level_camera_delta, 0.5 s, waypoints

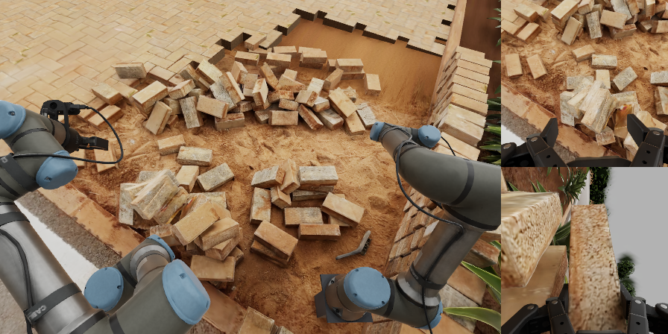R 781 839 395, 50 5 -86, 3 -100 -4, 60. L -488 644 510, 1 87 49, 100 -2 2, 88. Camera 1360, 1 82 57, 100 -1 0

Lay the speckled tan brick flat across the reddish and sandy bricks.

R508522492500500500459 L500500500500500500501
